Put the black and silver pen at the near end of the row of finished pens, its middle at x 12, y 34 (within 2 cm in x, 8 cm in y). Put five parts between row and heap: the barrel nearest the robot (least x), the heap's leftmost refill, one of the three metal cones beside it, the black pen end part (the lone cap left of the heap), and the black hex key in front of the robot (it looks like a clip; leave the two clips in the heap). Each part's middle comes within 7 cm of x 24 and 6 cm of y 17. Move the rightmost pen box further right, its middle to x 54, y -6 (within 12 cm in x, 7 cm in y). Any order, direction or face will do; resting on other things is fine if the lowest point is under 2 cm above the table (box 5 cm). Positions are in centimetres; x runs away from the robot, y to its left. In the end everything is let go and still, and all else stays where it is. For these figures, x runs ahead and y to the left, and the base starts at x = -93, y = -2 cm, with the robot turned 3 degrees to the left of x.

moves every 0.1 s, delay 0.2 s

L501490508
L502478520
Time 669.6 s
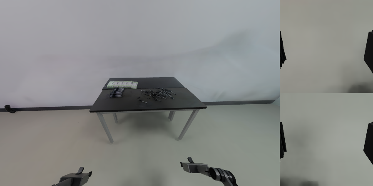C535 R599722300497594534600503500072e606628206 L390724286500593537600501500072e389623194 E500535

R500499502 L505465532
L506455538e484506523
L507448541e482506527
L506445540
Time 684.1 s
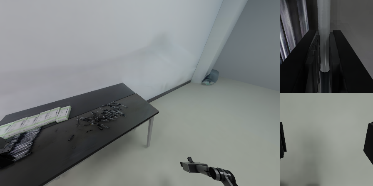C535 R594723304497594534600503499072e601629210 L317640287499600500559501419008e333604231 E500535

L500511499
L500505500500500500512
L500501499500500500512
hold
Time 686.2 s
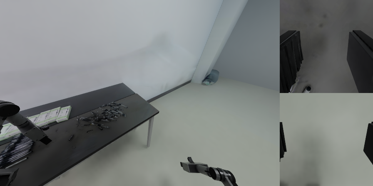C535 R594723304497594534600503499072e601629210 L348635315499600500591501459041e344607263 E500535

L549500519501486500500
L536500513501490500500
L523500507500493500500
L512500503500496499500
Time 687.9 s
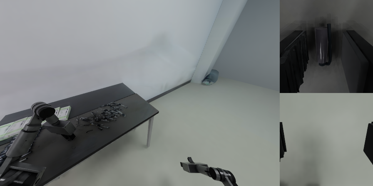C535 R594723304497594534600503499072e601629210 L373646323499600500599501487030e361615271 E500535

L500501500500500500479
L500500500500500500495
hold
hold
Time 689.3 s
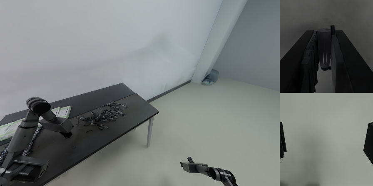C535 R594723304497594534600503499072e601629210 L373638323499600499599500487011e362612276 E500535

hold
L490493503500504500500
L480487506500508500500
L462493510500521500500
L447501512500533500500
L452511507500528501500
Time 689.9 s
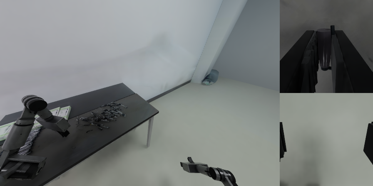C535 R594723304497594534600503499072e601629210 L367635325500600499597500474011e357609275 E500535

L464518504500522501500
L478523501499512501500
L490524499
L497518499
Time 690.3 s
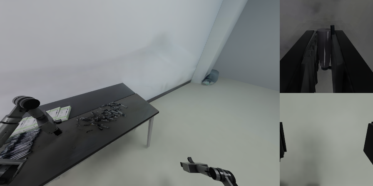C535 R594723304497594534600503499072e601629210 L349640328499600500580501439011e344603269 E500535

L499510499
L500504499500500500512
L500502499500500500512
hold
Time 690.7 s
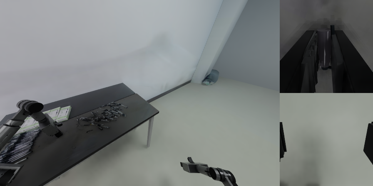C535 R594723304497594534600503499072e601629210 L347646328499600500579501439015e343604267 E500535

hold
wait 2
L500487500
L500474500
L516469508501505499518
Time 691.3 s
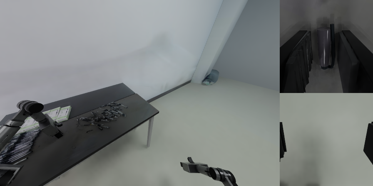C535 R594723304497594534600503499072e601629210 L348646328499600499579500439022e343603267 E500535

L532469513501510499518
L547483516500513500500
L558497517500516500500
L562502513500517500500
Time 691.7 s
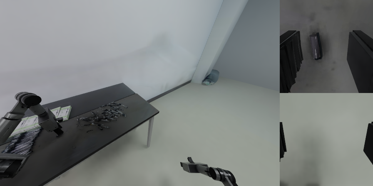C535 R594723304497594534600503499072e601629210 L356635331499600499573500431041e346600275 E500535

L563502509501516500500
L561502505501515499500
L557502501500515499500
L540501499500511500500
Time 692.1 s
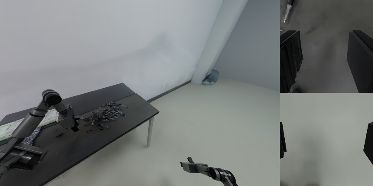C535 R594723304497594534600503499072e601629210 L382635336499600500554500416041e359602285 E500535

L527500499500507500500
L514500499500504500500
L504500500
hold
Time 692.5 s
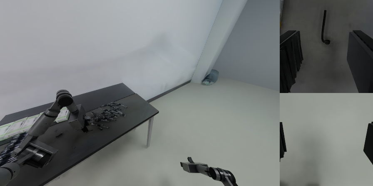C535 R594723304497594534600503499072e601629210 L398636335500600499541500409041e368604289 E500535

hold
hold
L497509500500499500486
L495518499499499500486
L495520498499500501495
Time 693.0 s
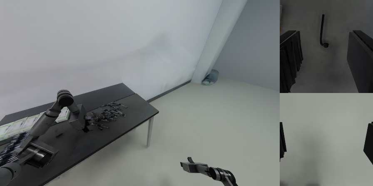C535 R594723304497594534600503499072e601629210 L399636335500600500541500409036e368604289 E500535

L496518499
L498515498
L499513499
L499509500
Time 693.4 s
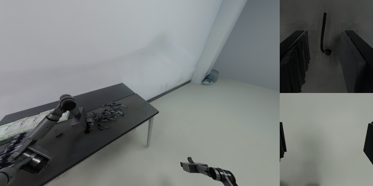C535 R594723304497594534600503499072e601629210 L397643335500600500541500409028e367606286 E500535

L500506499
L500503499500499500481
L500501500500499500481
L500500500500500500495
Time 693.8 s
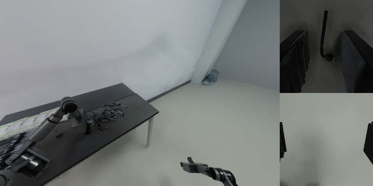C535 R594723304497594534600503499072e601629210 L397647335499600500541500409020e366607284 E500535

hold
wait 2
L500492500
L500483500
L500478501
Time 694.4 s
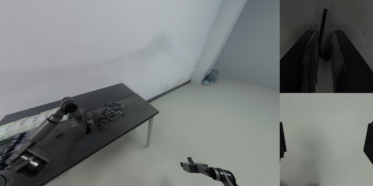C535 R594723304497594534600503499072e601629210 L396647335499600499542500409011e366607284 E500535

L500476501
L501486502
L501496502
hold
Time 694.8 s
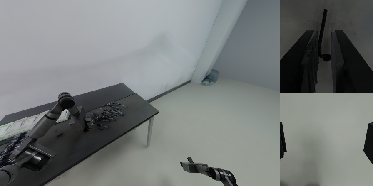C535 R594723304497594534600503499072e601629210 L397639335499600499541500409011e367605287 E500535

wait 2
L488494500
L476488501
L458492506
L443497509
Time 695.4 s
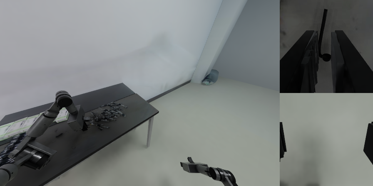C535 R594723304497594534600503499072e601629210 L394636335499600499541500409011e365603287 E500535

L435501505
L435502502
L434502497
L435502495
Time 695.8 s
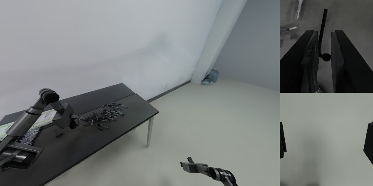C535 R594723304497594534600503499072e601629210 L370635338499600500541500409011e352598283 E500535

L446509493
L459517492
L477523494
L489525497
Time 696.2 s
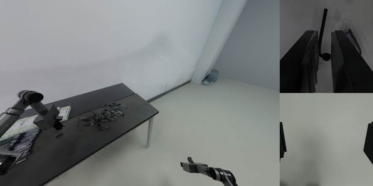C535 R594723304497594534600503499072e601629210 L345638336499600500541500409011e340594274 E500535

L496518499
L499510499
L500505499500500499512
L500502499500500499512
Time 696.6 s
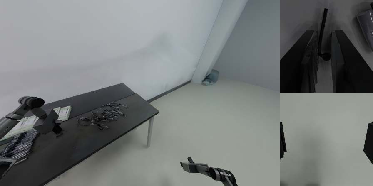C535 R594723304497594534600503499072e601629210 L340646335499600499542500409011e338595270 E500535

hold
hold
hold
hold
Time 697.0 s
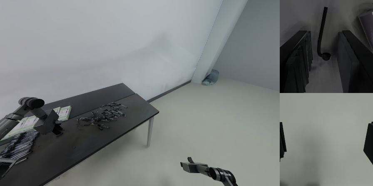C535 R594723304497594534600503499072e601629210 L340647335500600499542500409023e338595270 E500535

L500487500
L500474500
L513468509501503500518
L527467515501507500518
L544480521501510500500
L555496524501512500500
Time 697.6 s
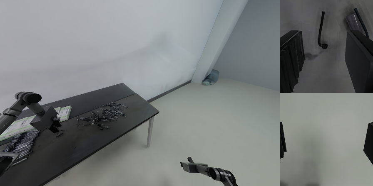C535 R594723304497594534600503499072e601629210 L344637336500600499539499408039e340593275 E500535

L561501521501513500500
L562500518500513500500
L563500514500512500500
L563500510501512500500
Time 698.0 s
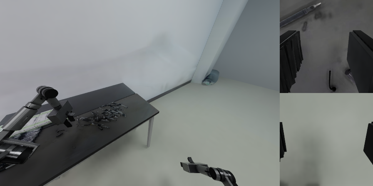C535 R594723304497594534600503499072e601629210 L367634345499600500522500402041e352594286 E500535

L562501505500512500500
L563502503500512499500
L563501499500512500500
L563501495500512500500
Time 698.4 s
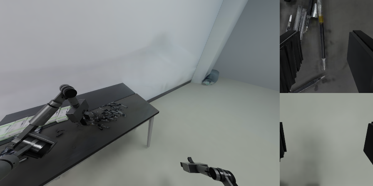C535 R594723304497594534600503499072e601629210 L394635348499600500504500400041e367595295 E500535

L559501492501512500500
L556501489500512500500
L541501491500509500500
L527500494500506500500
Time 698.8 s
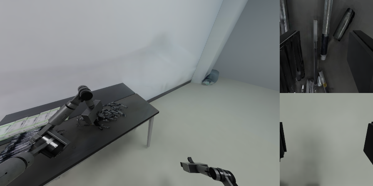C535 R594723304497594534600503499072e601629210 L419636346499600500486500401041e382597299 E500535

L512500497
L503499499
hold
hold
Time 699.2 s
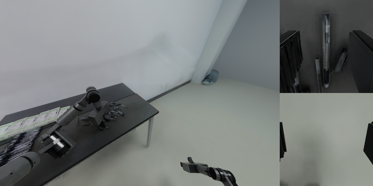C535 R594723304497594534600503499072e601629210 L429636344499600500478500402041e389597300 E500535

hold
L501510500500500499479
L500519500500501499479
L499520499500501500494
L499518499
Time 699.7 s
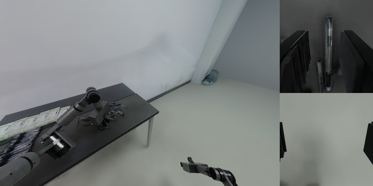C535 R594723304497594534600503499072e601629210 L430638344500600501478501403024e389598300 E500535

L500515499
L500513499
L500509500
L499505500
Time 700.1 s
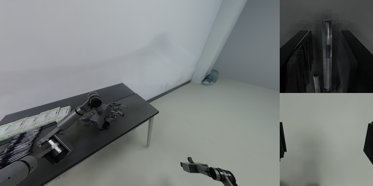C535 R594723304497594534600503499072e601629210 L430645344500600501477501403022e387601297 E500535

L500503500500500500487
L500501500500500500487
hold
hold
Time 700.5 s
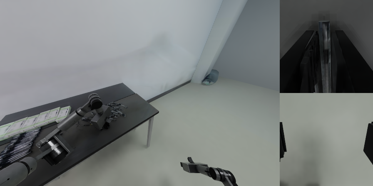C535 R594723304497594534600503499072e601629210 L430647344500600501477501403010e387602296 E500535

hold
hold
L500491500
L500483500
L501479500
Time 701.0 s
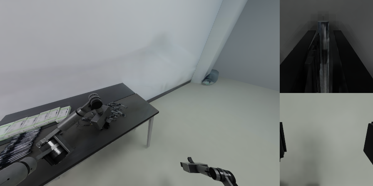C535 R594723304497594534600503499072e601629210 L429647344500600500477500403008e387601297 E500535

L501476500
L501486501
L501496501
hold
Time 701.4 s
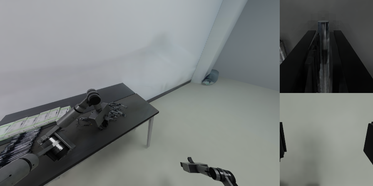C535 R594723304497594534600503499072e601629210 L429639344499600500477500403008e388599299 E500535

hold
L488495499
L475490498
L459491505500485500500
L447494511500470500500
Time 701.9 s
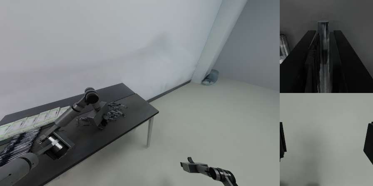C535 R594723304497594534600503499072e601629210 L426636343500600501477500403008e386598299 E500535

L440498512500464500500
L438501512500460500500
L437502507500460500500
L437501504500461500500
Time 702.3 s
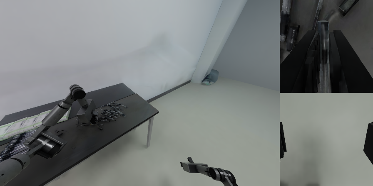C535 R594723304497594534600503499072e601629210 L403634348500600501522501402008e375598297 E500535

L436501500499461500500
L437501496499461500500
L437501492500460500500
L438501489500460500500
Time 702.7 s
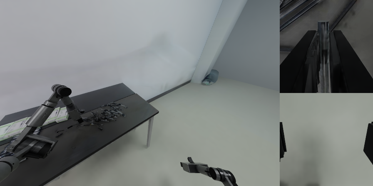C535 R594723304497594534600503499072e601629210 L376635349500600500574500433008e363598292 E500535

L437502485500459500500
L439502483500459500500
L441501479500458500500
L442501476500457500500
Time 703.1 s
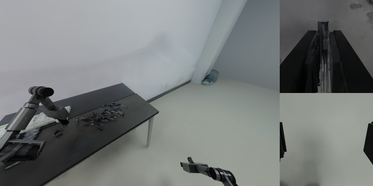C535 R594723304497594534600503499072e601629210 L349635344500600499600500490008e353598285 E500535

L454509479500463500500
L468517482500470500500e497510488
L482523489499484500500e501511490
L493525497500497499500
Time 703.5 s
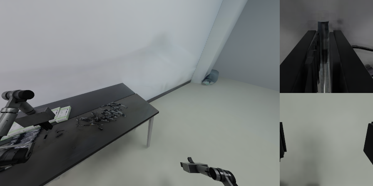C535 R594723304497594534600503499072e601629210 L327638335500600500587500549008e346599278 E500535

L497518498
L499510499
L500504500500500500512
L500501500500500500512
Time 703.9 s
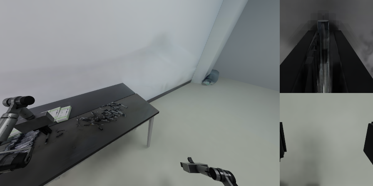C535 R594723304497594534600503499072e601629210 L323646334500600499583500556008e346602275 E500535

hold
hold
hold
hold
